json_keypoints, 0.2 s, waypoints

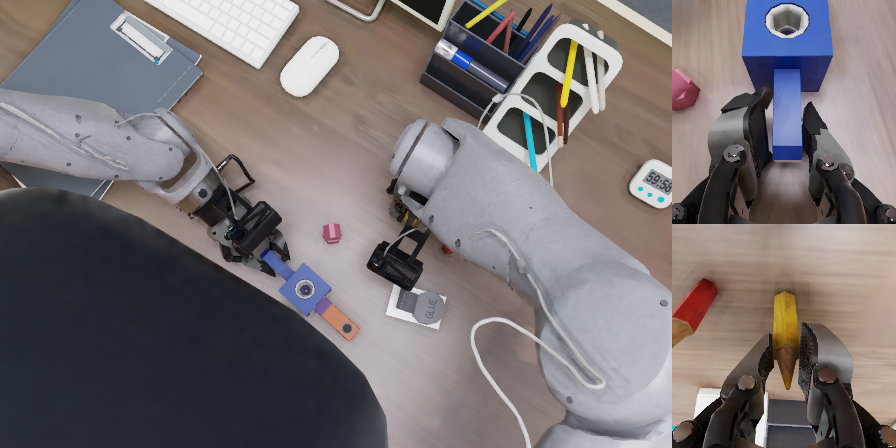R 409 -44 67, 0 -1 -100, -5 100 -1, 18. L 235 92 25, -14 -87 -47, -99 16 0, 19. Camera 194 -44 967, 15 9 -98, 54 -84 0
{"right": {"points": [409.3, -43.3, 186.7, 409.8, -63.5, 66.9, 407.9, -25.3, 66.6]}, "left": {"points": [252.0, 196.3, 82.0, 215.3, 95.3, 25.1, 254.2, 88.9, 25.1]}}

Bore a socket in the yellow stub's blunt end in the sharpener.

{"right": {"points": [408.2, -41.3, 180.0, 408.2, -52.6, 60.1, 407.1, -32.1, 59.9]}, "left": {"points": [251.9, 196.3, 82.0, 224.7, 93.7, 25.0, 244.4, 90.4, 25.1]}}
